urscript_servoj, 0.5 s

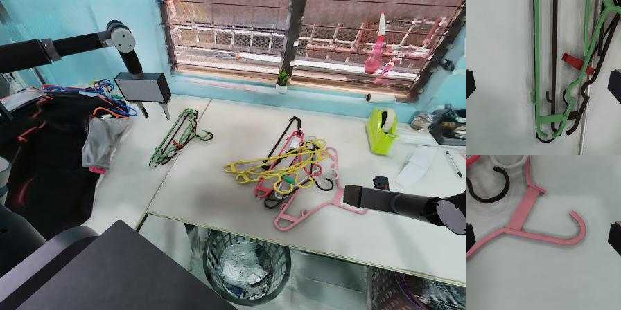R joints 146 -88 -126 -99 22 103 26, 613 -63 107, 61 22 -76, 34 -94 0, 81. L joints -140 -14 140 -105 -78 84 -48, 554 647 133, 16 -2 -99, 36 -93 7, 81. Torso joints 354. Base. Head 33 44. Camera 130 44 596, 61 39 -69, 55 -84 1
servoj([2.5464, -1.5381, -2.1929, -1.7250, 0.3888, 1.7957, 0.4548]) # right
rq_move(3) # right
servoj([-2.4367, -0.2478, 2.4448, -1.8403, -1.3637, 1.4733, -0.8291]) # left
rq_move(3) # left
set_torso([0.354])
set_base([0.000, 0.000, 0.0000])
set_head([0.5738, 0.7676])

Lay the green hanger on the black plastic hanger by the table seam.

halt
